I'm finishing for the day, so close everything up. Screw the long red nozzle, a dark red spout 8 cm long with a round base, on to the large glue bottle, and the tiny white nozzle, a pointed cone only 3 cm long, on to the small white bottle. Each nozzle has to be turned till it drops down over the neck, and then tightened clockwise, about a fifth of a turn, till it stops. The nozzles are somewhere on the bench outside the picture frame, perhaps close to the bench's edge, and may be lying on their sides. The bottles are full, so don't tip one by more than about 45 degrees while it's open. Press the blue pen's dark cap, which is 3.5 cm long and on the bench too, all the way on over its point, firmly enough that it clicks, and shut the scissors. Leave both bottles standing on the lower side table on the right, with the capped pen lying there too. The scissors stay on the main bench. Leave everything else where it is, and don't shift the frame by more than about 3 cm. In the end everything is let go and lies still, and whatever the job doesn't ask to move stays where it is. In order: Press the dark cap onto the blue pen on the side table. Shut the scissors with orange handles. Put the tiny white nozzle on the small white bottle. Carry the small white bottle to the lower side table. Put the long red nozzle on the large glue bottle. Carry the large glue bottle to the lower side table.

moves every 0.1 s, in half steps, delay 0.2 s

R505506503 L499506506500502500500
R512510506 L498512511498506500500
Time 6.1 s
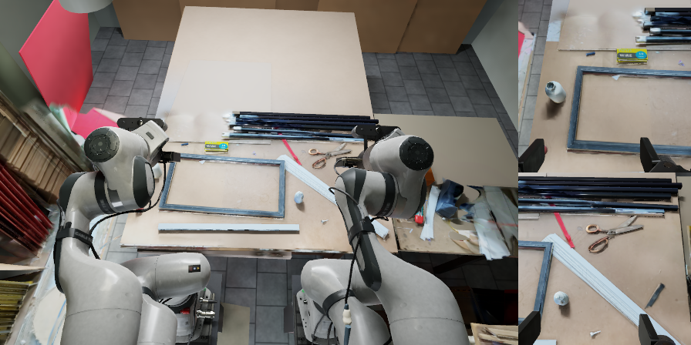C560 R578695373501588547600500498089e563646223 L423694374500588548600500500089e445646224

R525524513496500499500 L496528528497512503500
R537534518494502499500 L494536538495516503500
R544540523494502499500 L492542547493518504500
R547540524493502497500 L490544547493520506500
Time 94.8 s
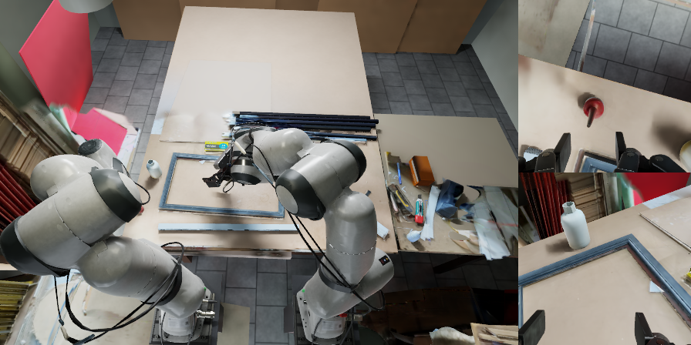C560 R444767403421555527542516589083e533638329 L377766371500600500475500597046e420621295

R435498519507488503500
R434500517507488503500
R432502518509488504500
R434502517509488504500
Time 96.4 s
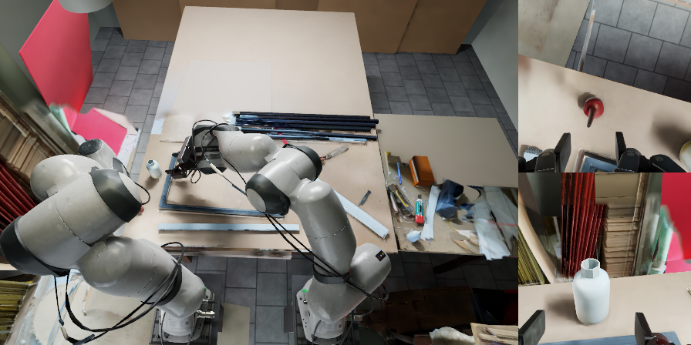C560 R404767413412544515518502598083e517660339 L377766371500600500475500597046e420621295

R488500503502496500500
R488500503
R486500503
R492502502
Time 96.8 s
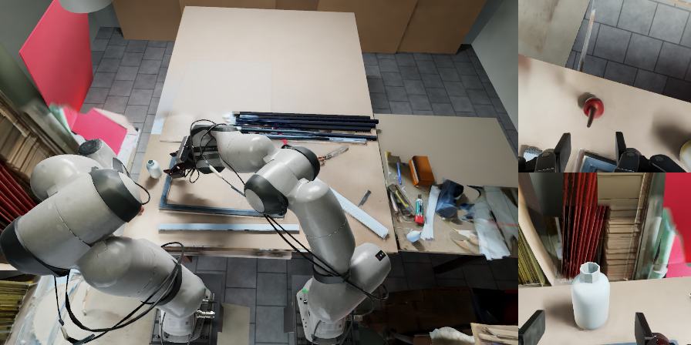C560 R401767413411544514516501599083e516661340 L377766371500600500475500597046e420621295

hold
hold
hold
hold
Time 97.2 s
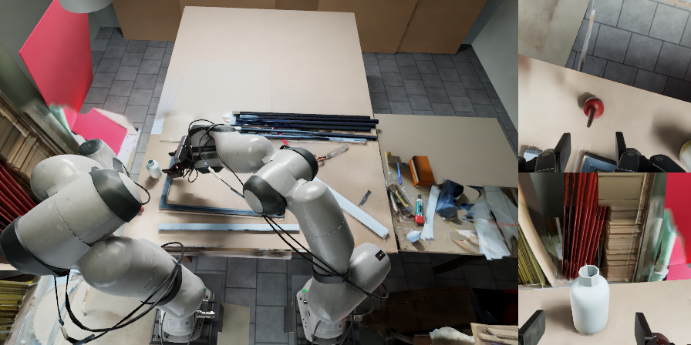C560 R401767413411544514516501599083e515662340 L377766371500600500475500597046e420621295

hold
R494504499 L500508498
R489508498 L497514497
R475518498 L495530495
R467526499 L492540494
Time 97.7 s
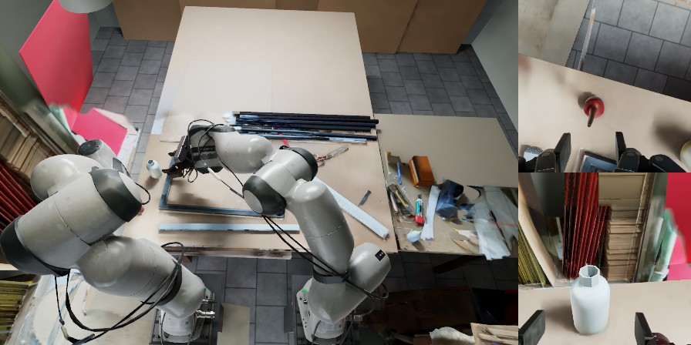C560 R399768413411544513515501599083e514664340 L377767370501600500474500597046e424621300

R457532502 L493550496
R455532502 L495554497
R474518504 L494530501
R477514505 L492524502e521520545
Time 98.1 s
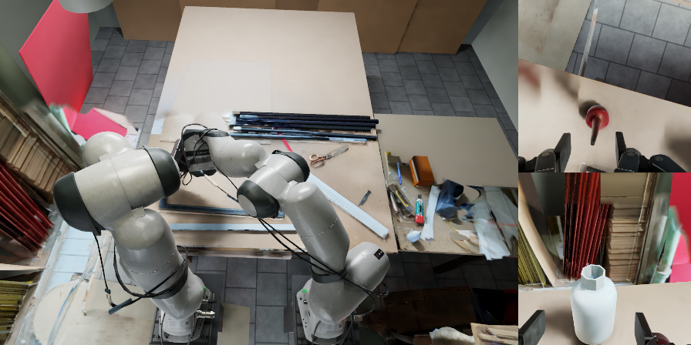C560 R392774413411544513515501599083e510671340 L377777369500600499475501597046e435624316

R477510507 L500530502e531526552
R472518504 L502540500
R484514502 L500522502
R489506505 L495510503
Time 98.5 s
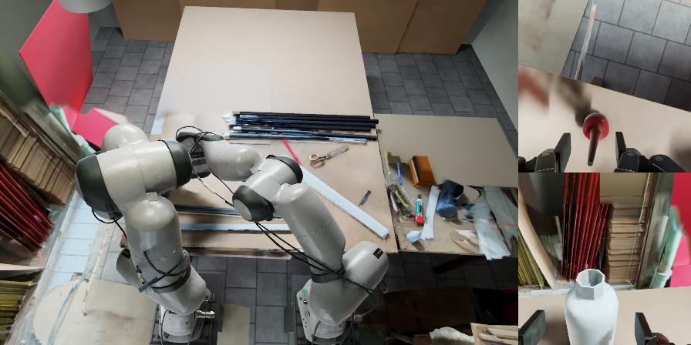C560 R386777413411544513515501599083e507677340 L377783369500600499475501597046e438628324

R489502507 L495514497e521518528
R486510503 L502520500e534526539
R486510501 L500520502
R489506505 L499514502
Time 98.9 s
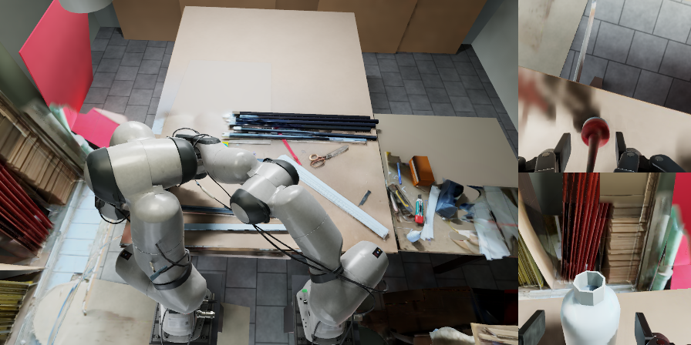C560 R384779413411544513515501599083e505680340 L376785369501600500475500597046e440631329

R491506504 L495512497
R491508504 L498516499e525524527
R492504502 L502514501e531522526
L500508500
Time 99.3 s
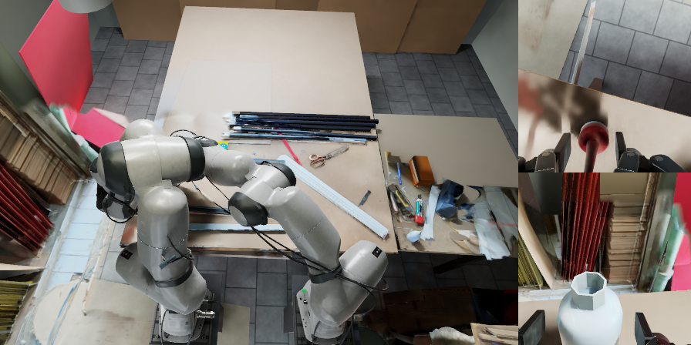C560 R382780414411544513515501599083e504683339 L376787369501600500474500597046e444634334

hold
L495498495
hold
hold
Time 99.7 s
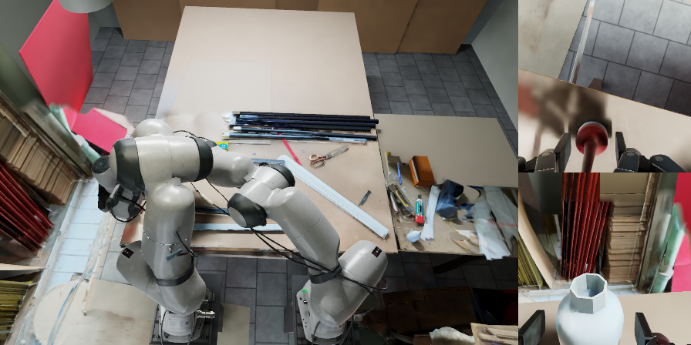C560 R381780414411544513515501599083e504684339 L376788369500600500474500597046e447637336

hold
hold
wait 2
R500500500500498500460 L500500500500500500460
R500500500500498500460 L500500502500500500460
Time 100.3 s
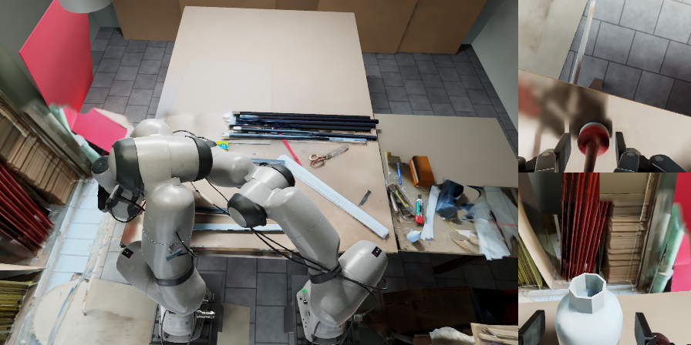C560 R381780414411544514515501599083e504684339 L376788369501600500475500597046e447637336

R500500500500500500460 L500500502500500500460e518510508
R500500500502500500460 L500500500500500500466e523512511
R500500500502500500460 L500500500500500500470
R500500500500500500460 L500500502500500500470
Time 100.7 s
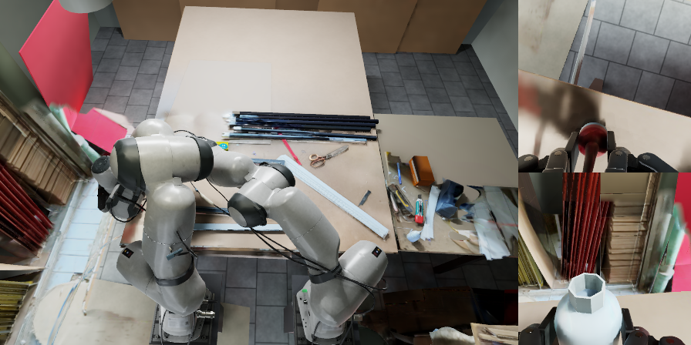C560 R381780414411544513515500599053e504684339 L376788369500600500475501597030e448637337

R500500500500500500460 L500500502500500500470
R500500500500500500460
hold
hold
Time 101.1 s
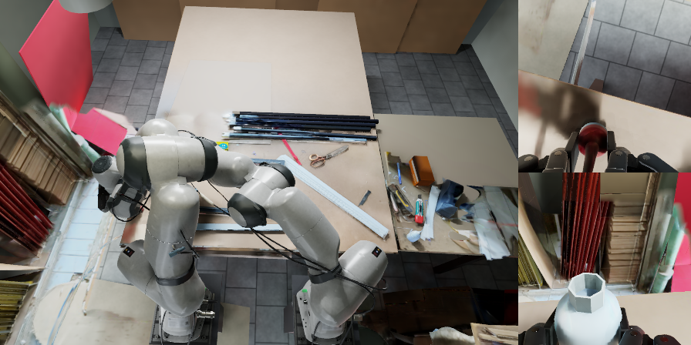C560 R381780414411544513515500599053e504684339 L376788369500600500475501597030e450638337

L500488502
L500478500
L500458500
L501446504
L500444518500504498490
L498452525500506498490
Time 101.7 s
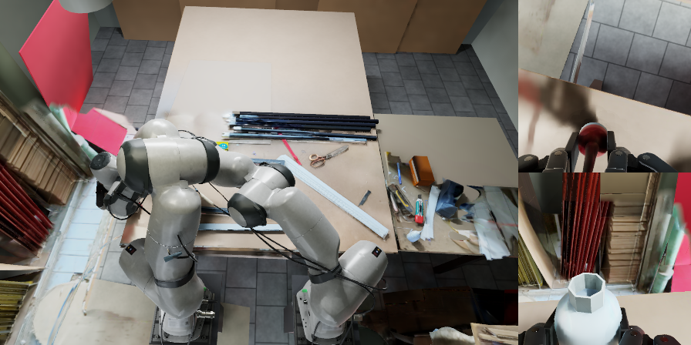C560 R381780414411544513515500599053e504684339 L376781371500600500475500597030e451635333

L496460536500506500490e521502495
L495466540500508500490e521506501
L495470542498508500490
L493470541498508500490
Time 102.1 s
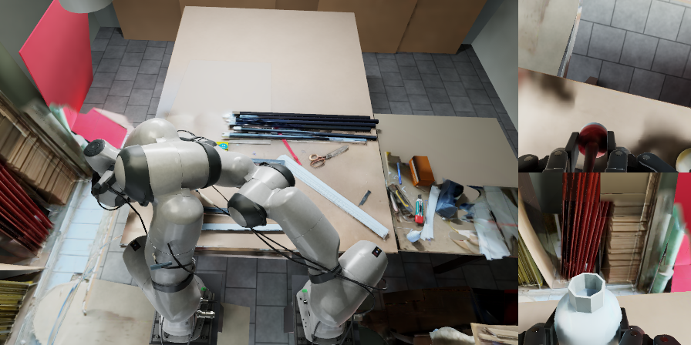C560 R381780414411544513515500599053e504684339 L375772379500600501480499598030e453633329

L493468539498506500490
L493468539498506500490
L493470541498508500490
L491470541498508499490
